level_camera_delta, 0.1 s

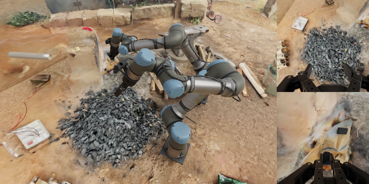R -245 954 1381, -26 95 18, 74 7 67, 21. L -97 690 684, -43 87 22, 49 3 87, 88. Camera 1289, 0 71 70, 100 0 0

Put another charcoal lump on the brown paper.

R498530580495527500479
